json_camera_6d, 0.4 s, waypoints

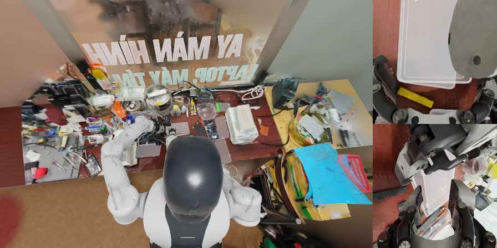R -100 62 1262, -9 -27 96, -9 -96 -28, 41. L -128 49 1309, 71 19 68, 16 90 -41, 119. Camera 1237, 1 -41 -91
{"right": {"position": [-0.100, 0.062, 1.262], "rotation": [-0.992, 0.110, -0.059, -0.089, -0.956, -0.279], "gripper": 0.041}, "left": {"position": [-0.128, 0.049, 1.309], "rotation": [0.689, -0.396, -0.606, 0.158, 0.899, -0.408], "gripper": 0.119}}

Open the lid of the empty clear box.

{"right": {"position": [-0.097, 0.063, 1.263], "rotation": [-0.993, 0.105, -0.052, -0.087, -0.957, -0.276], "gripper": 0.040}, "left": {"position": [-0.127, 0.046, 1.308], "rotation": [0.686, -0.391, -0.614, 0.153, 0.902, -0.404], "gripper": 0.099}}
